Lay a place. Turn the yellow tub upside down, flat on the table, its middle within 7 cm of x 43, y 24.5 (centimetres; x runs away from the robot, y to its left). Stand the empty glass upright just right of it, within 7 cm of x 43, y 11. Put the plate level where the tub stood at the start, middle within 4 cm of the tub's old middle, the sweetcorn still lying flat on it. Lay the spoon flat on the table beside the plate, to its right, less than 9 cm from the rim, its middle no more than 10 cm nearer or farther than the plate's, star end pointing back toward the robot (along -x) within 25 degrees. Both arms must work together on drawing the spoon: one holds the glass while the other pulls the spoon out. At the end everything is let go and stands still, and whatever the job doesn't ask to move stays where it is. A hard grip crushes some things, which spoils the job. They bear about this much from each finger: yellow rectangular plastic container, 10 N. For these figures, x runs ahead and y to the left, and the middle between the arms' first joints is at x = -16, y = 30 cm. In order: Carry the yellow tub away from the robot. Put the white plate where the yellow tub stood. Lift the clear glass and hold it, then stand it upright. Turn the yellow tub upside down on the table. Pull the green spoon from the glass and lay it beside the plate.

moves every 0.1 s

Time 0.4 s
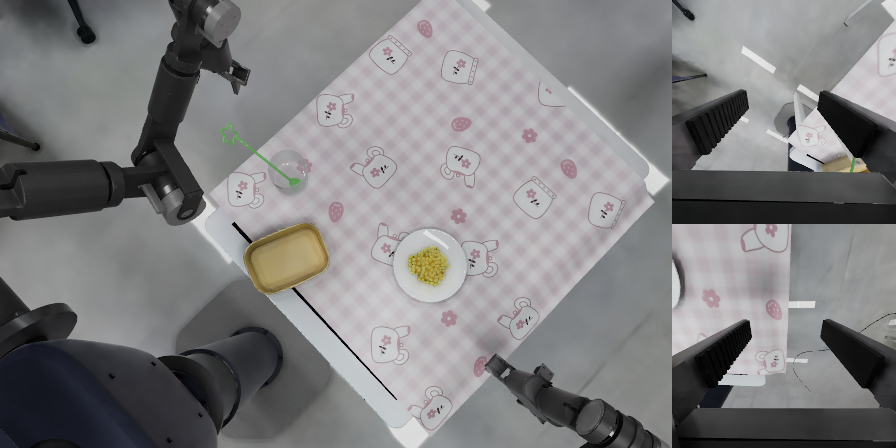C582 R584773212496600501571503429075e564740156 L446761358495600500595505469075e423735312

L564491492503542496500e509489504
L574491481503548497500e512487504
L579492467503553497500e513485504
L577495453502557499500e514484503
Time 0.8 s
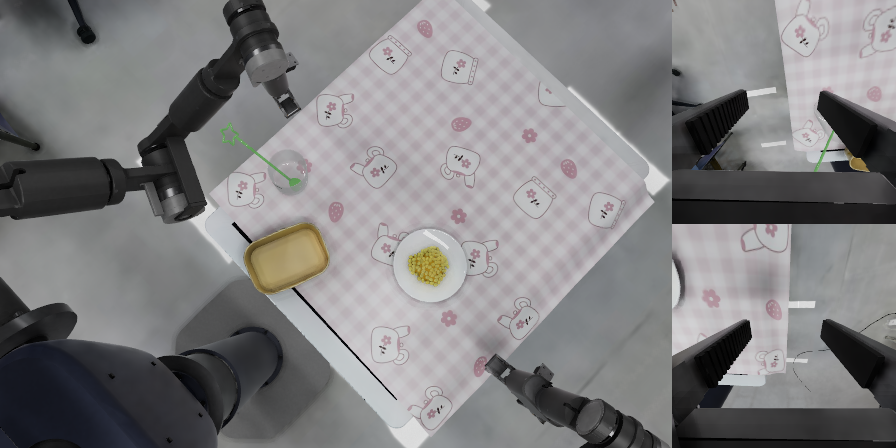C582 R584773212496600501571503429075e564740156 L478757348503600505548503412075e428730314

L570500440501558501500e515482503
L558506430500557503500e515481502
L543513424498555505500e515481501
L528519423496552506500e514482499
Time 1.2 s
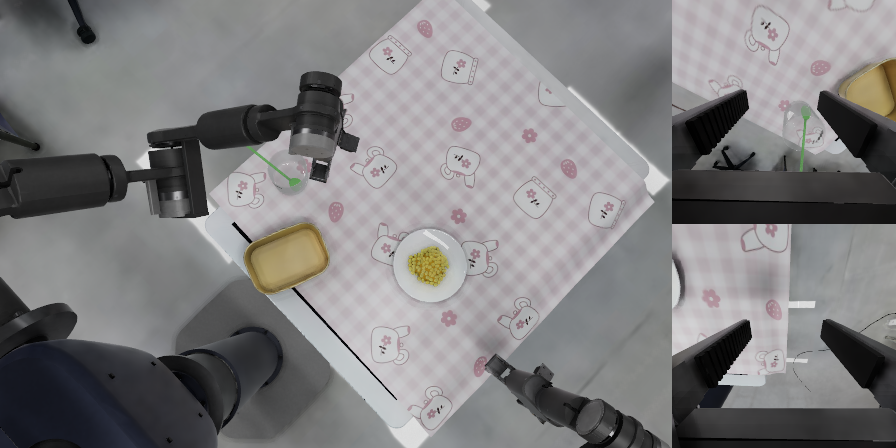C582 R584773212496600501571503429075e564740156 L501761317502600499464500407075e434722315

L514523427496548508500e513483498
L501525434496541509500e512483498
L492525444495535509500e511485498
L487523456495529508500e509488497
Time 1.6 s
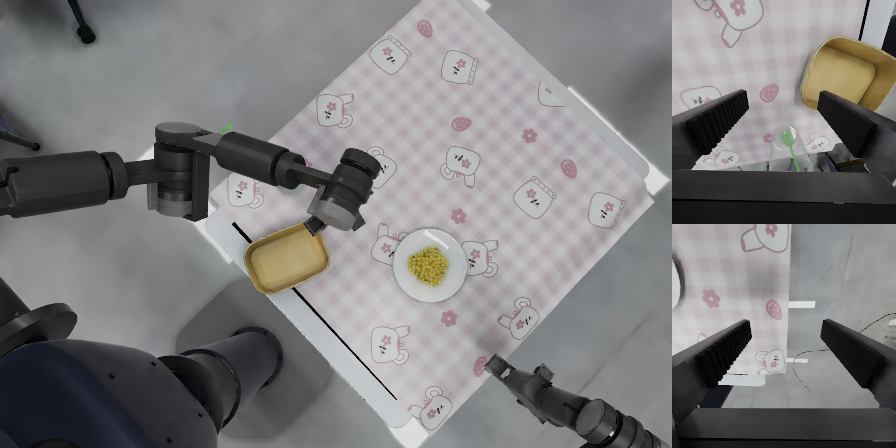C582 R584773212496600501571503429075e564740156 L501771290488599494418487444075e439715314

L486519466496522507500e507490497
L488514476497515506500e506492497
L492508488498508504500e503496498
L497503496499503501500e501499499
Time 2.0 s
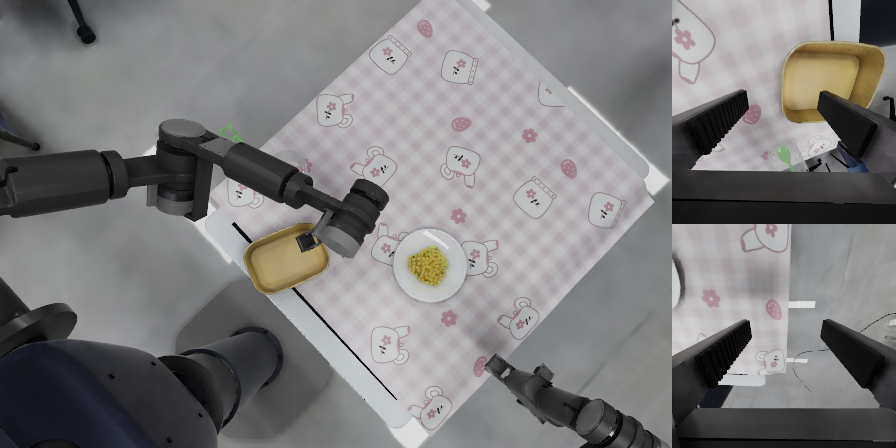C582 R584773212496600501571503429075e564740156 L497776282480598493410479461075e441712313

hold
hold
hold
hold
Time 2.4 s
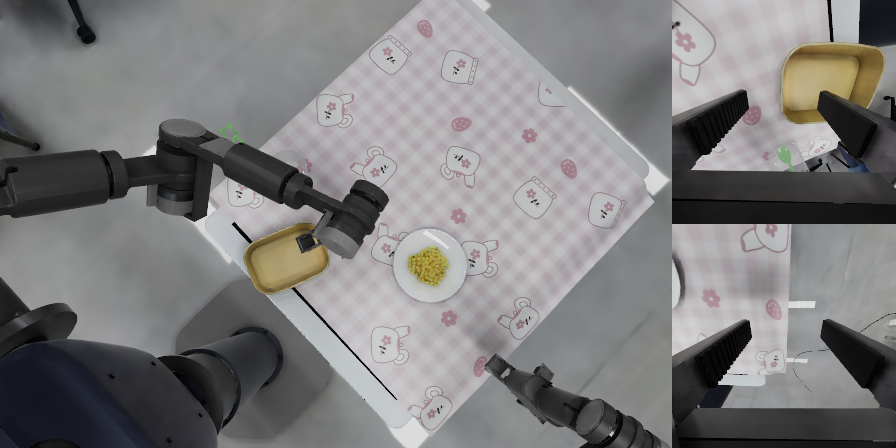C582 R584773212496600501571503429075e564740156 L497776282480598493410479462075e441713313

L498506499500499501460
L497512498500499501460
L496515498500499500460
L496514498500499500479e494518493
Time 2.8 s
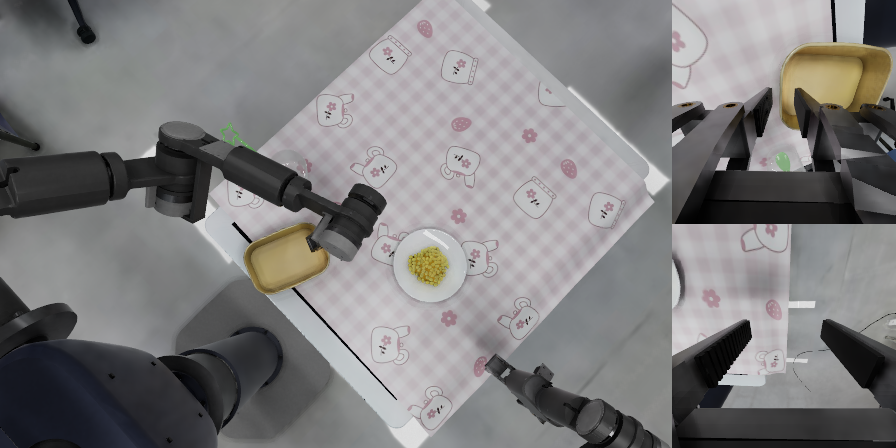C582 R584773212496600501571503429075e564740156 L496780281480598494410479461023e440715313

L495515498e494518491
L496515495
L497510498499499500500
L498504499499499500484
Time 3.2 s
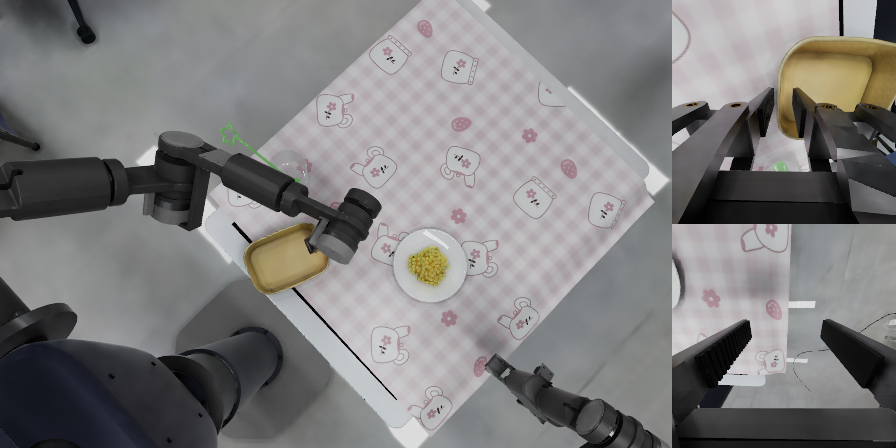C582 R584773212496600501571503429075e564740156 L495785280480598493411478461019e438720311

L499501500500500500484
L500500500500500501490
hold
Le499504496
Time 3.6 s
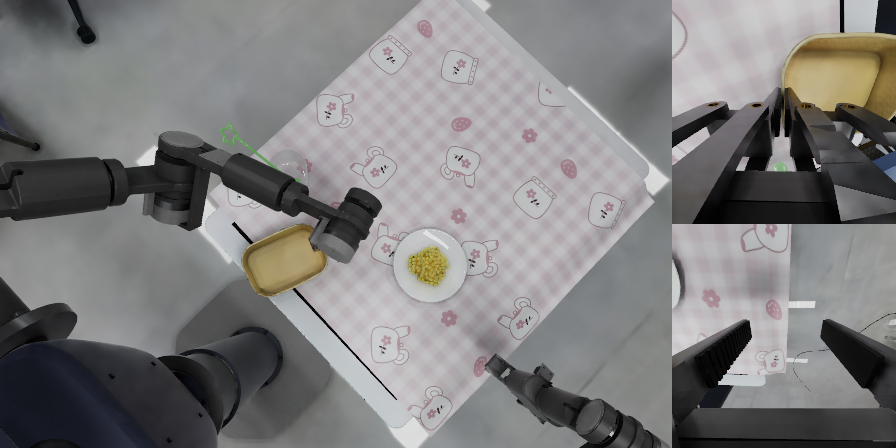C582 R584773212496600501571503429075e564740156 L495785281479598493411478460003e438720311

Le499504497
L501486503
L502471509
L507462523500492499500
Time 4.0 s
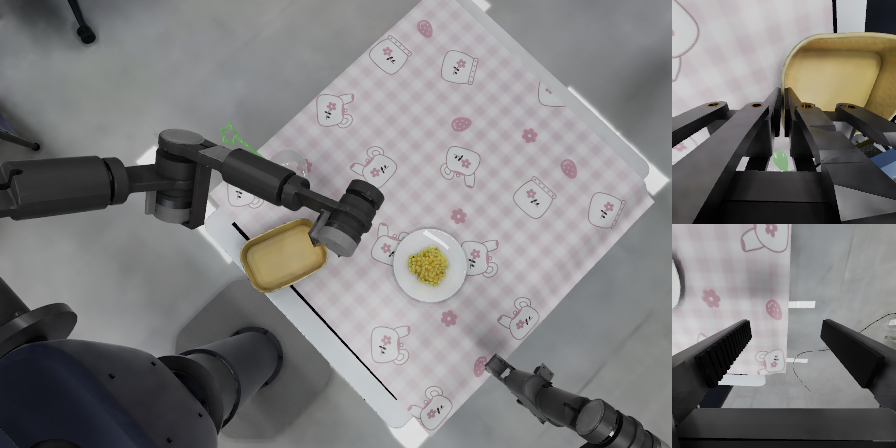C582 R584773212496600501571503429075e564740156 L495778283479597492412478458003e439717312

L511458534500484499500
L512464538501481500500
L511472537501481500500
L506485521500490500500e499485514
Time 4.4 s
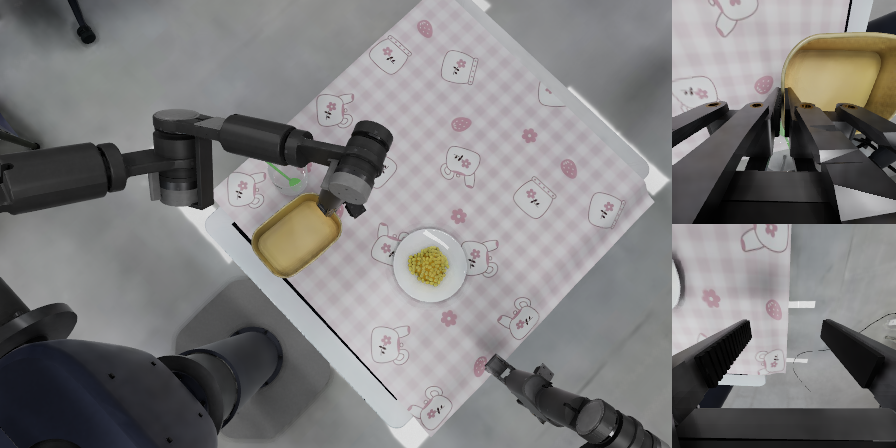C582 R584773212496600501571503429075e564740156 L500765296482598487424478438003e440709318

L501495507e499492508
L499499503
hold
hold
hold
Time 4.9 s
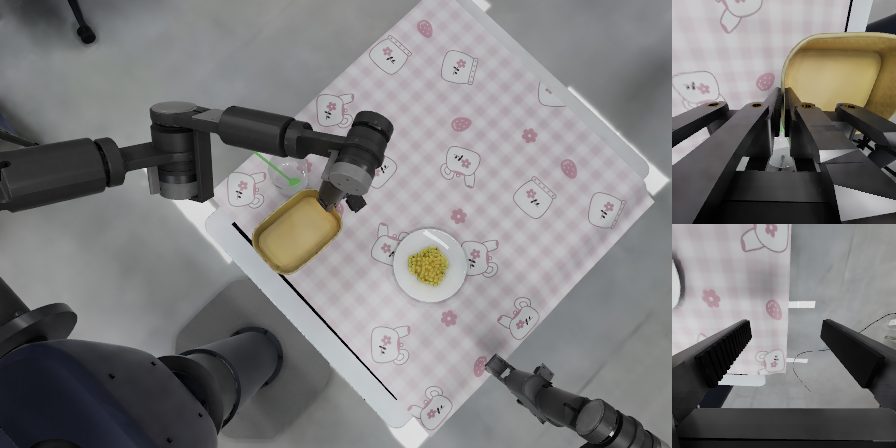C582 R584773212496600501571503429075e564740156 L499764297482598487425478437003e440707320

R500500500500500500460
R500500500500500500460
R500500500500500500460
R500500500500500500474
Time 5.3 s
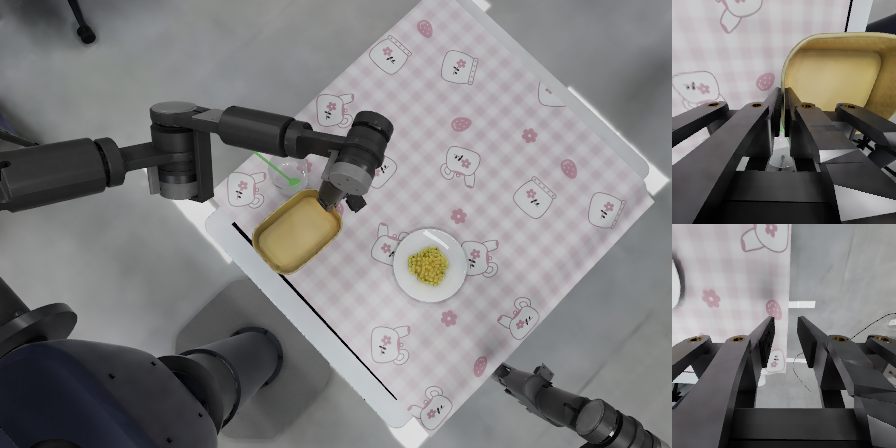C582 R584773212496600501571503429024e564740156 L499764297482598487425478437003e440707320

R500500500500500500493
hold
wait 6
R496503507503499503500e497503501
R485513526510498511500e487511505
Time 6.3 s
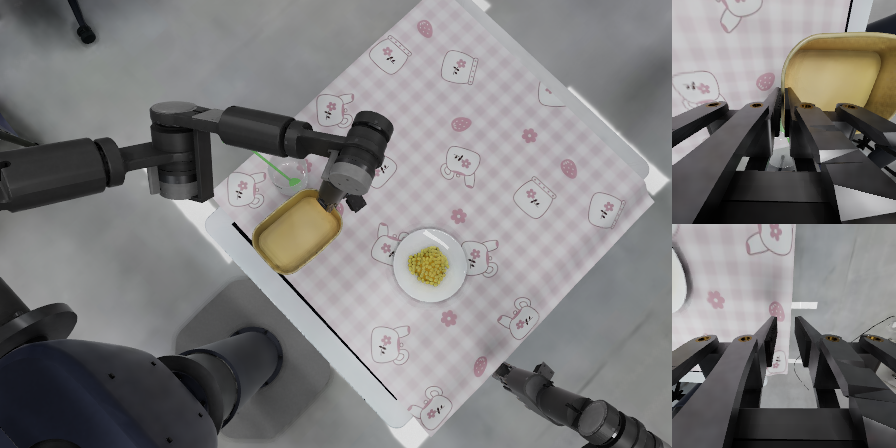C582 R583773215493600505571509431021e562741157 L499764297482598487425478437003e440707320

R472522548519499520500e475521510
R463524563527501527500e463528512
R463520568533506531500e456530512
R472514563534512531500e453529510
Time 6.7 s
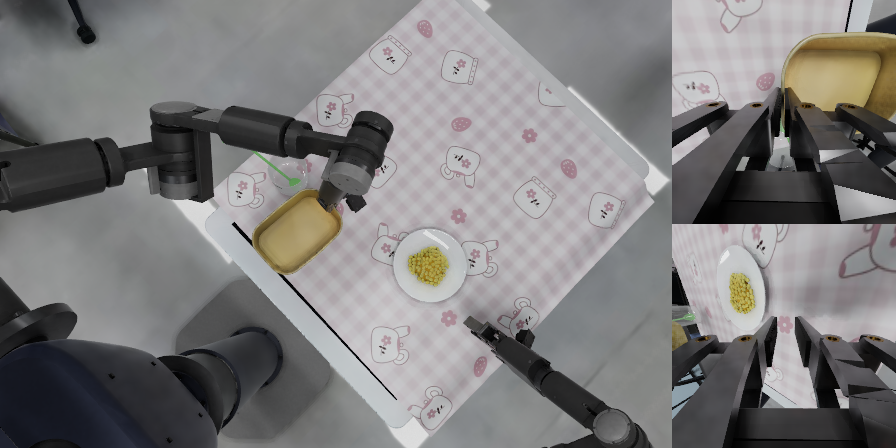C582 R571781242460579546556561444021e549751161 L499764297482598487425478437003e440707320

R485511550530515527500e456525508
R495509534523515522500e464518506
R499506518513511514500e476511503
R499504506504505505500e490504501
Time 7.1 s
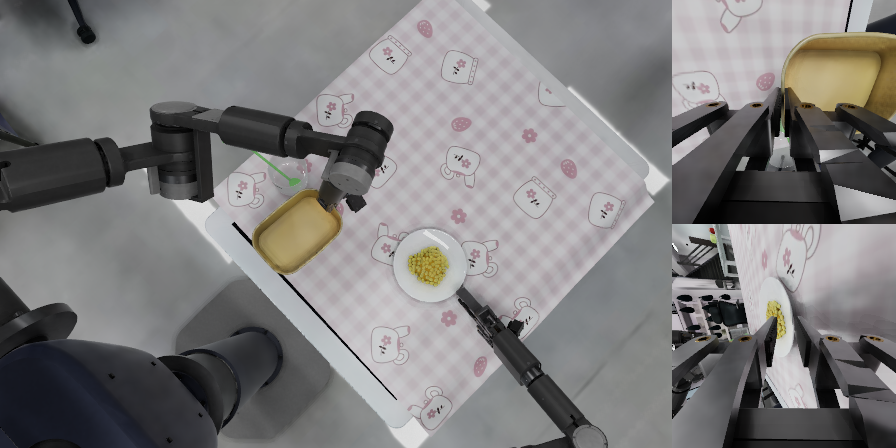C582 R568784254453551572527586457021e536758163 L499764297482598487425478437003e440707320

R499501501
hold
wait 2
R500501501
R500502501
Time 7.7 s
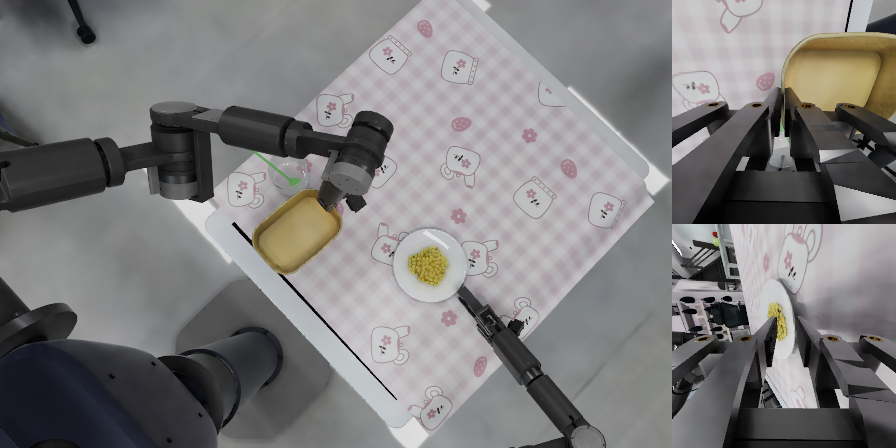C582 R569784255454550573527586458021e535758163 L499764297482598487425478437004e440707320

R499502501
R499502501
R499502502
R499502502500499501500
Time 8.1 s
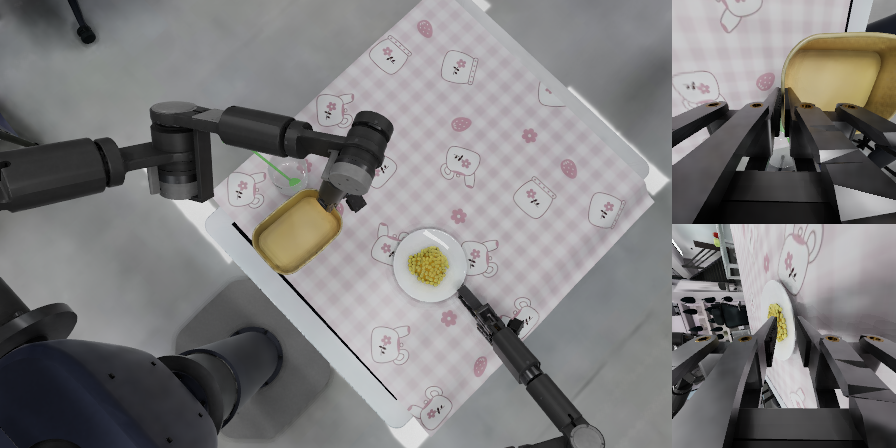C582 R568785255454550573527587458021e535758163 L499764297482598487425478437004e440707320

R499502502
R500502502
R499502501
R499502501
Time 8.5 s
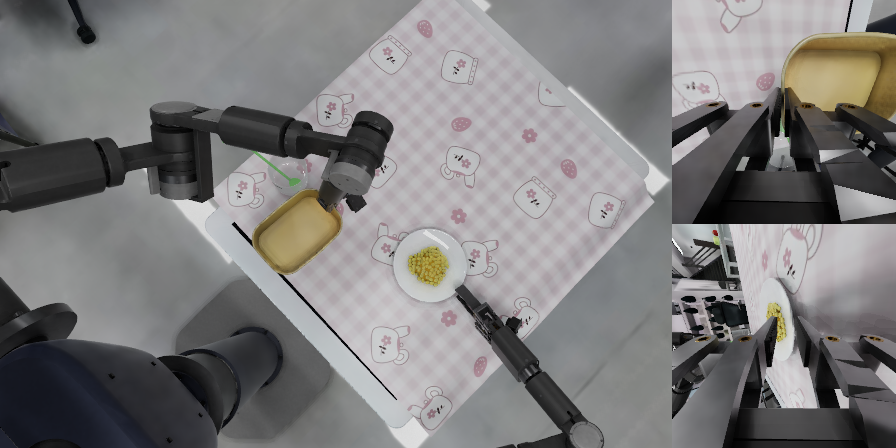C582 R568785256453550573527587458021e535758163 L499764297482598487425478437004e440707320

R499502501
R500502501
R500503500
R500503500
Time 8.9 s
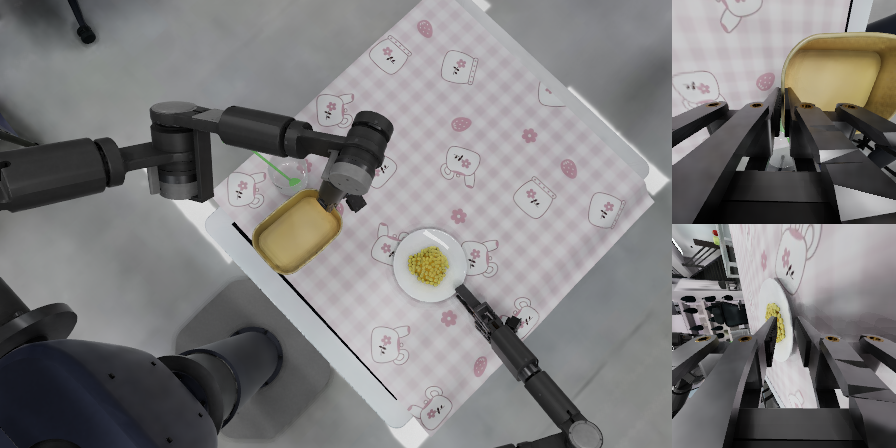C582 R568786256453550573527587458021e535758163 L499764297482598487425478437004e440707320

R500503500
R500502500
R500502500
R500503500
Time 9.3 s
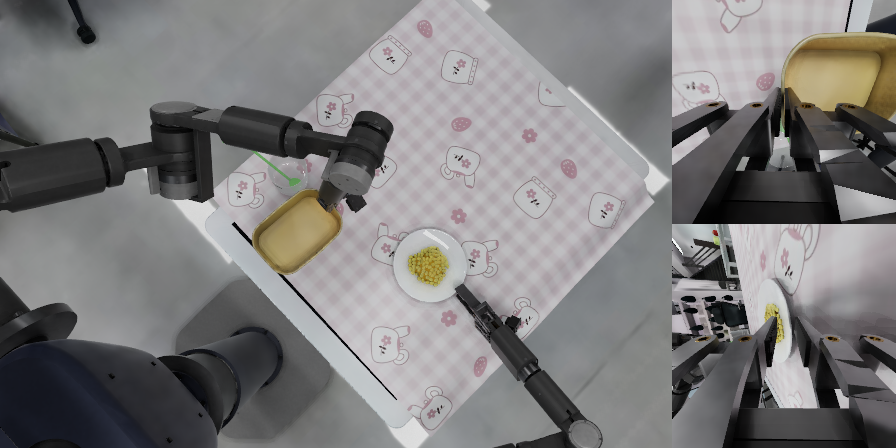C582 R568787256453549573527587458021e535758163 L499764297482598487425478437004e440707320

R500503500
hold
R500502500
R500503500
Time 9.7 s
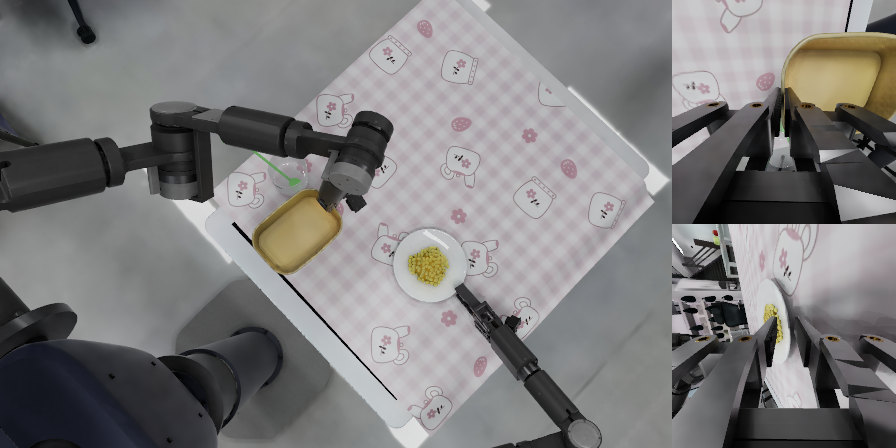C582 R568787257453549573527587458021e535758163 L499764297482598487425478437004e440707320

R499503500
R499502500
R500500500
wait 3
R499499500
R499498500
R497499500
R494499501
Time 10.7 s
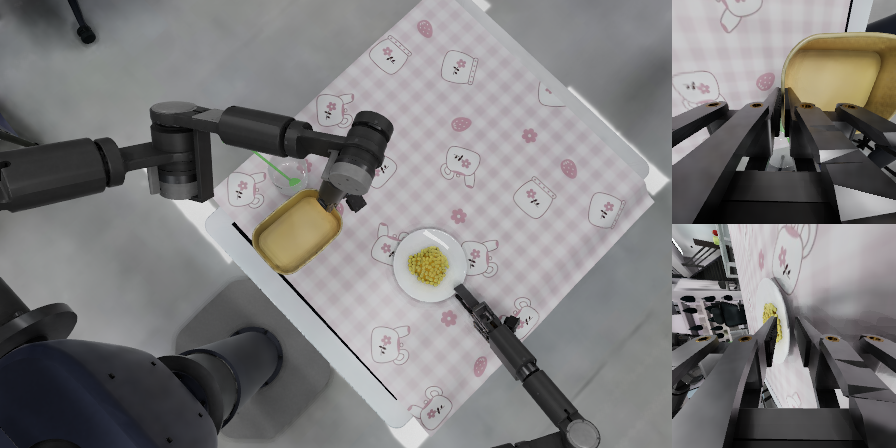C582 R568788257453550573527587458021e534758163 L499764297482598487425478437004e440707320

R492499501
R492500501
R492500501
R492499501
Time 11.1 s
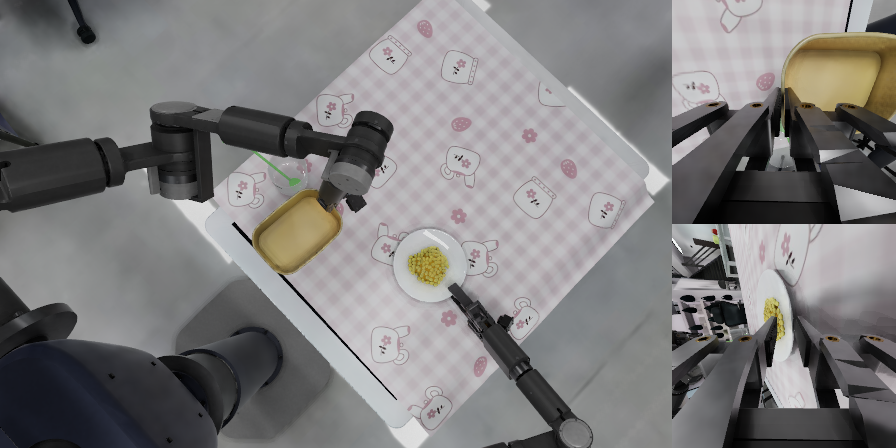C582 R564787257453550573527587458021e532759163 L499764297482598487425478437004e440707320

R492500501
R492500501
R495500501500500500479
R498500501500500500479
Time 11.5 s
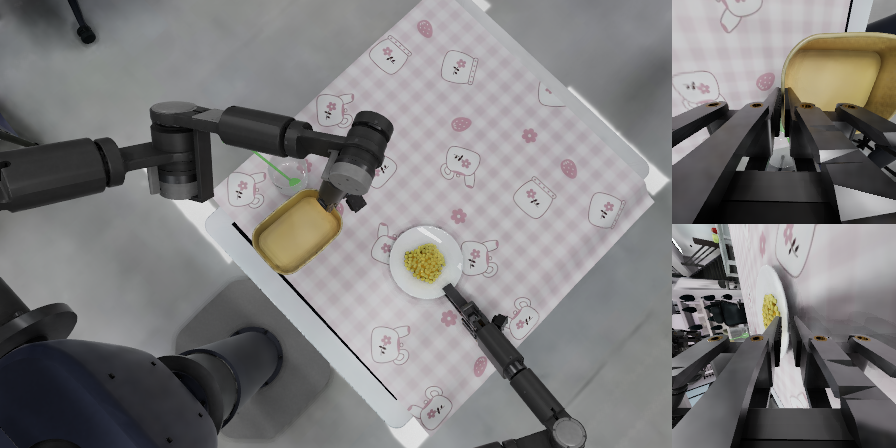C582 R562788257453550573527587458007e530760163 L499764297482598487425478437004e440707320

R499499500500500500489
hold
hold
hold
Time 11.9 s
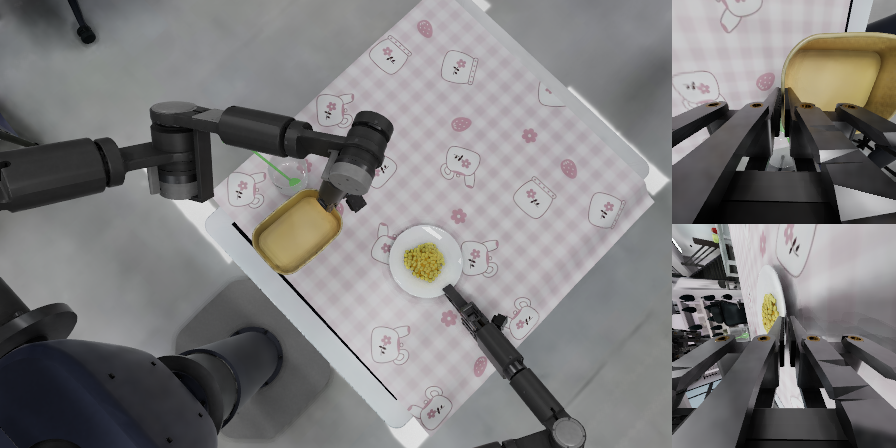C582 R562788257453550573527587458004e529760163 L499764297482598487425478437004e440707320

R500490500505500503496
R500481500509500506496
R500471500510500507496
R501462500510500507497
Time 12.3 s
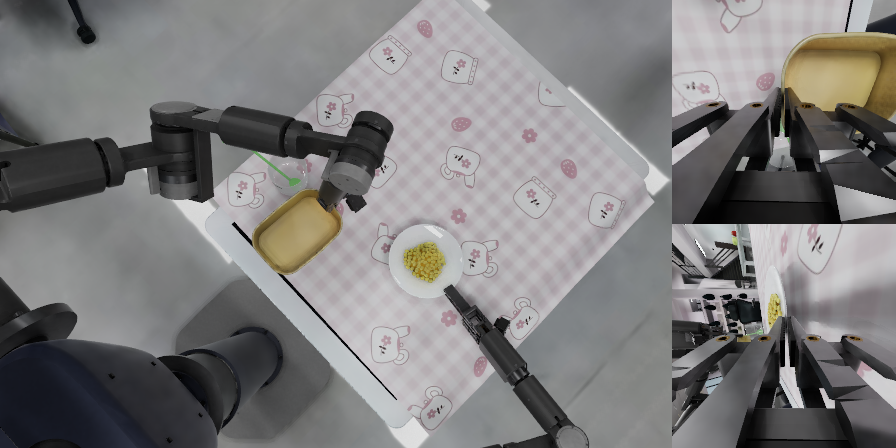C582 R561779257449537578519593469003e530760164 L499764297482598487425478437004e440707320

R501477500506500504497
R501493501
hold
hold
R485504503499498499497e492503500
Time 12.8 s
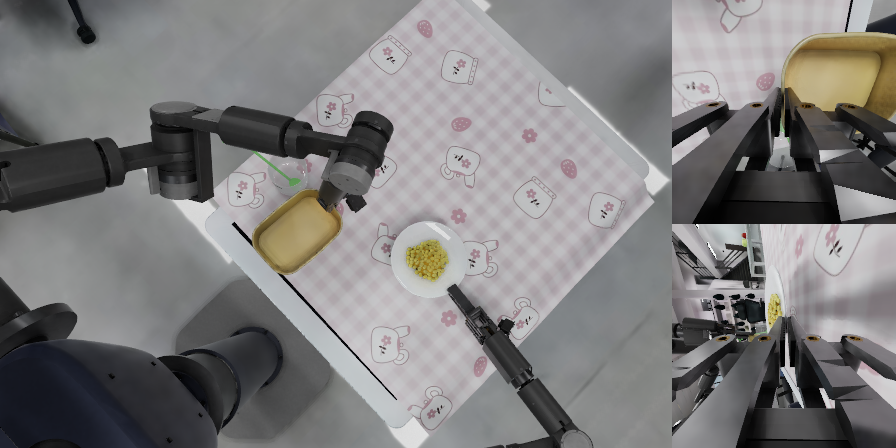C582 R561775257448533579518594472003e528760165 L499764297482598487425478437004e440707320

R445514510497491499497e475507502
R398520515496482499497e456510505
R368516514497477498497e443510505
R363505510499477498497e440507504
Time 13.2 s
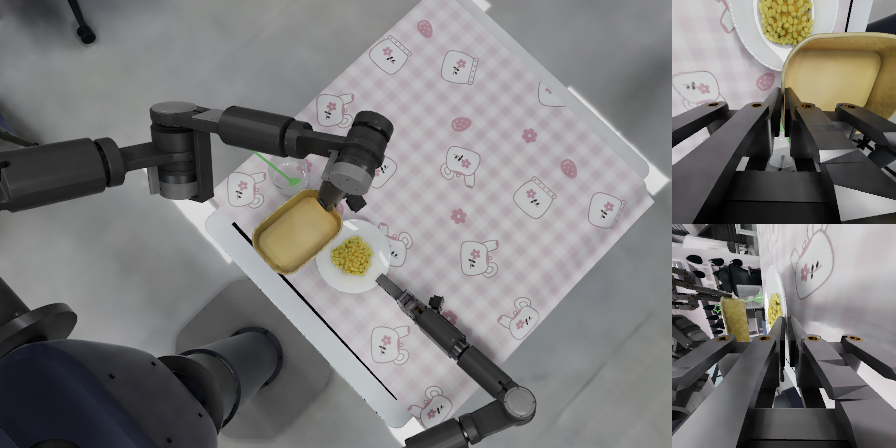C582 R526781262434539564527592472003e515763166 L499764297482598487425478437004e440707320

R383496504500480499497e448503503
R425493500501487499497e466501502
R469495500501495500497e485500500
R493498501
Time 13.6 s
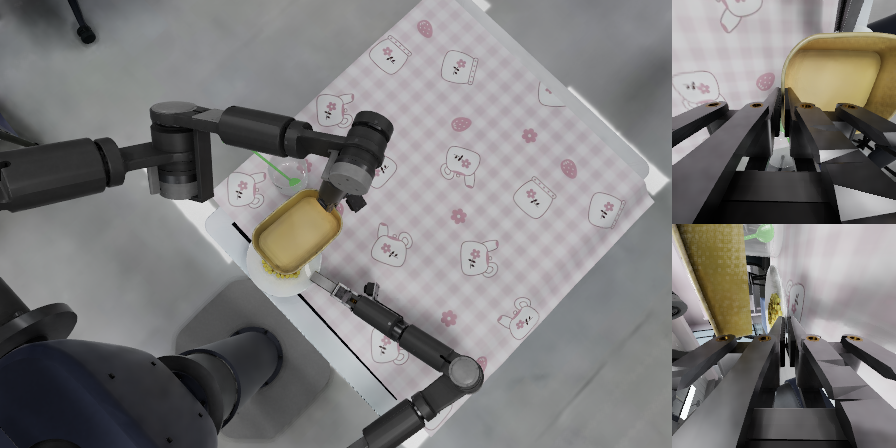C582 R492779263423539550532592479003e500764168 L499764297482598487425478437004e440707320

hold
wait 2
R500506499499500497497
R500512499497500495497
R500514499497500494497
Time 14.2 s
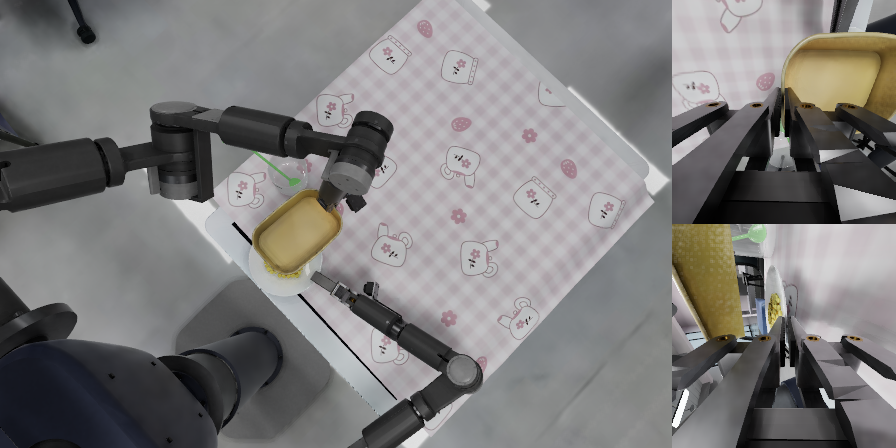C582 R493782264425544549537590476003e500764167 L499764297482598487425478437004e440707320

R500515500497500494497e509503487
R500514500497500494497e511504486
R500509497498500496519
R500502499499500499519
